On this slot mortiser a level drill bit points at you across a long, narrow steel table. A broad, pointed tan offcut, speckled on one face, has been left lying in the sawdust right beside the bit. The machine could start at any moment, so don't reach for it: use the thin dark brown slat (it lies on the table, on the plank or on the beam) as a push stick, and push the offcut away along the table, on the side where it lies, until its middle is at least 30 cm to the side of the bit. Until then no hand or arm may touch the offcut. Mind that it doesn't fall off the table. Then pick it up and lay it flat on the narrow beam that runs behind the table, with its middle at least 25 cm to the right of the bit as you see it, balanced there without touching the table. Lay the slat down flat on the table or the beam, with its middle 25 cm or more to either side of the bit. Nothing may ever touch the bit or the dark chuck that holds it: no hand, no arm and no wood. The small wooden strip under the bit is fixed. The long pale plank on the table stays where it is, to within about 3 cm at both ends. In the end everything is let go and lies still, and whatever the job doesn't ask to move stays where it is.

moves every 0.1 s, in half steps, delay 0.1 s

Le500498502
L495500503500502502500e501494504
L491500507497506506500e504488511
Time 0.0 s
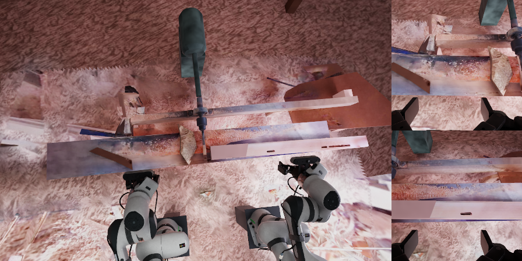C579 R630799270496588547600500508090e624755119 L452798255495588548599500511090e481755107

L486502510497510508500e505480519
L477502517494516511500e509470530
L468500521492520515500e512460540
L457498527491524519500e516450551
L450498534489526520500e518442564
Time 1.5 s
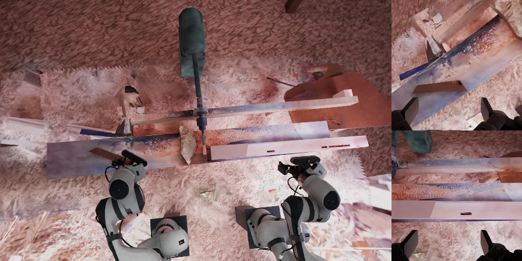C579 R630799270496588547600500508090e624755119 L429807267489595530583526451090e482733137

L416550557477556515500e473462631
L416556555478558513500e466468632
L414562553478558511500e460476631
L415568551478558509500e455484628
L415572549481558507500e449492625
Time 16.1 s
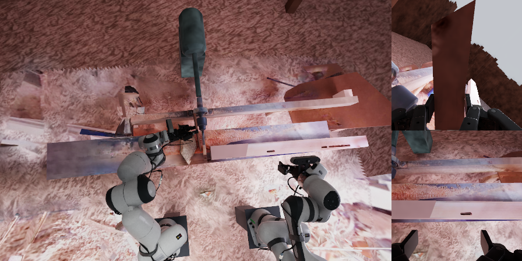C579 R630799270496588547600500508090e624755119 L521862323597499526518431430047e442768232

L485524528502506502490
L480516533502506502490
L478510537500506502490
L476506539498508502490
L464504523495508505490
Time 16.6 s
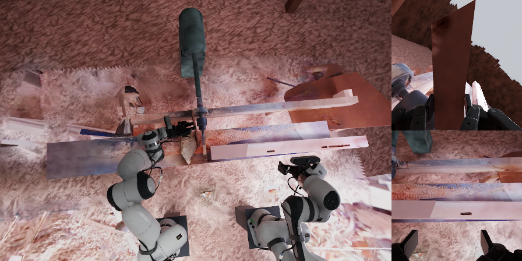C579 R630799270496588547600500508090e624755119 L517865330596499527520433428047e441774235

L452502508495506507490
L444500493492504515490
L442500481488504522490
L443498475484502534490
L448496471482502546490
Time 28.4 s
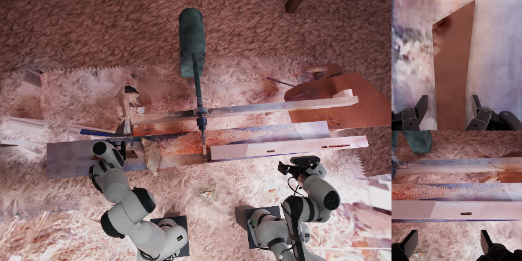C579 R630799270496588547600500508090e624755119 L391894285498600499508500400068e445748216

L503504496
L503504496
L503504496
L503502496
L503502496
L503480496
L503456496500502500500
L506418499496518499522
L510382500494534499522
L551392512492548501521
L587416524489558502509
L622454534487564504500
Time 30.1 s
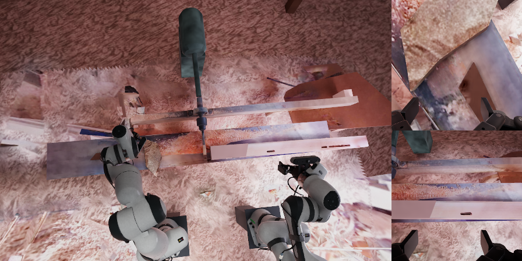C579 R630799270496588547600500508090e624755119 L423878297499600490452491413089e455742213

L578508529491546507500
L555518525493538507500
L524532516495524507500
L502542511497514508500
L489542506497508508500
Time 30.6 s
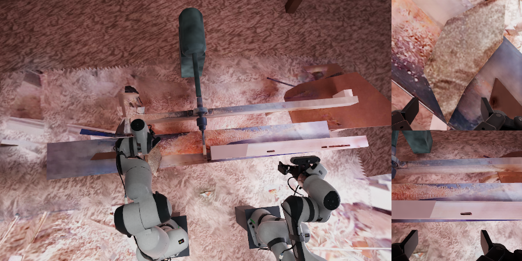C579 R630799270496588547600500508090e624755119 L439880302497599487432489427089e460743216

L485538508499506508500
L484524510501504508500
L484514510503504509500
L484506510503504509500
L485502508503504509500
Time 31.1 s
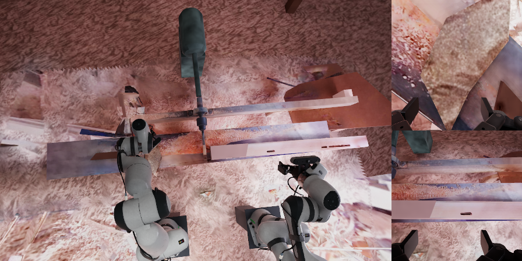C579 R630799270496588547600500508090e624755119 L440885302498599485431488428089e459746219

L485502508503504509500
L485502508503504509500
L485502508503504509500
L485502506503504509500
L485502506503504509500
L487502504501502508500
L489502502501500506500
L489502502501500506500
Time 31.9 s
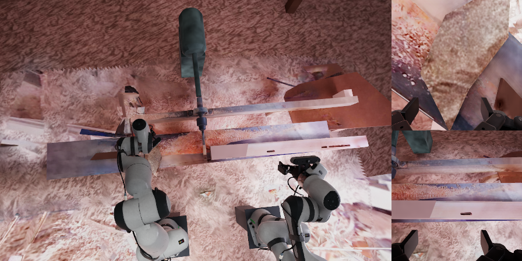C579 R630799270496588547600500508090e624755119 L439885302496599486430487429089e459746219

L489502502501500506500
L489502502501500506500
L489502502501500506500
L489502502501500506500
L491504503
L498504502
hold
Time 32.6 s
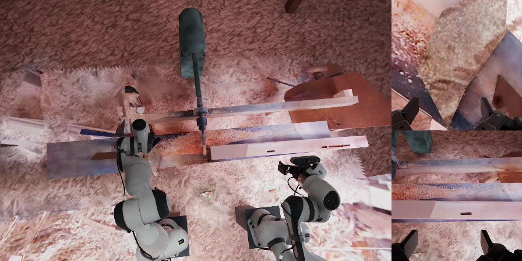C579 R630799270496588547600500508090e624755119 L437885302495599486430487430089e459746219

hold
hold
hold
hold
hold
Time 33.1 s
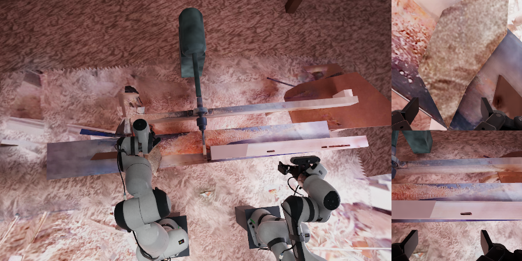C579 R630799270496588547600500508090e624755119 L438885303494599486430486430089e459746219

hold
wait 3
L500514500
L500528500
L500540500
L500548500
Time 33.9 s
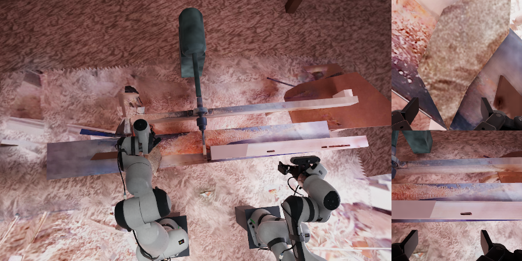C579 R630799270496588547600500508090e624755119 L438887303494599487431486429089e459747220

L500544500
L500538500
L500522502500500500494
L499510504500500500494
L499500506500500500495
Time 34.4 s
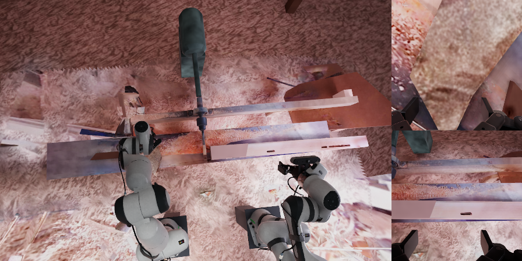C579 R630799270496588547600500508090e624755119 L438895302494599486431486429084e458750223

L499496506
L497496506
L499496504
L499498504
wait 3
L498498502500500500460
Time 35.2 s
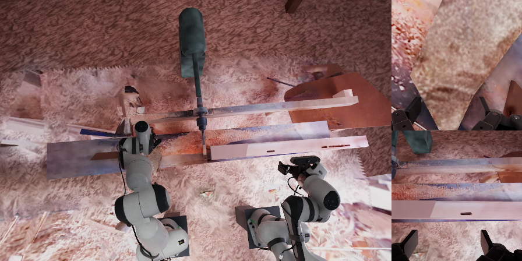C579 R630799270496588547600500508090e624755119 L438895302494599487431486429084e458750224

L498498502500500500460
L500498500500500500460
L500498500498500500460
L500500500498500500460
L500500500498500500460
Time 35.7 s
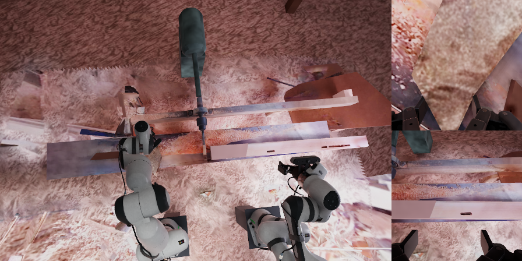C579 R630799270496588547600500508090e624755119 L438894303494599487431486429067e458750224

hold
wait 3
L500488500
L500478500
L500462498
L500448498
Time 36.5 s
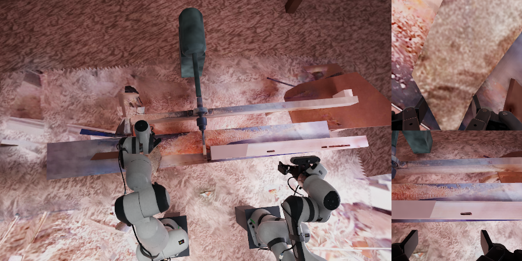C579 R630799270496588547600500508090e624755119 L437894303494599486431486429066e458750224

L503436494
L505428493
L508438489
L510454487
L512470488
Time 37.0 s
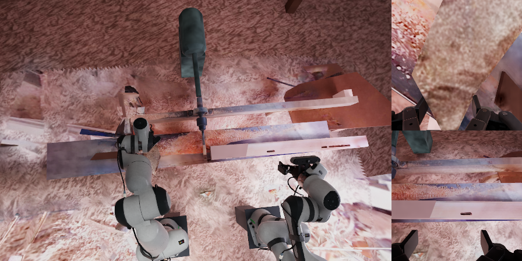C579 R630799270496588547600500508090e624755119 L436887304492599486431484429066e458748221

L512482486
L512484486
L512484486
L512484486
L512484486
L512484486
L512484486
L510486487
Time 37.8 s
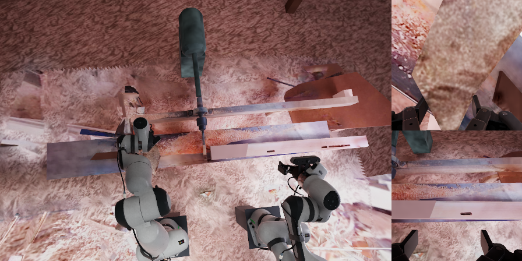C579 R630799270496588547600500508090e624755119 L436885304492599486431484429066e459747221

L508490489
L505494493
L505498495
L503498494
L503498496
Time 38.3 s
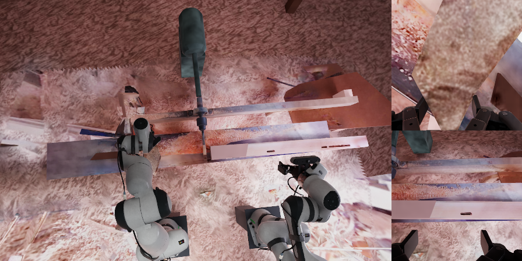C579 R630799270496588547600500508090e624755119 L437884303492599486431484430066e459746219

L503498496
L503498496
L503498496
L503498496
L503498496
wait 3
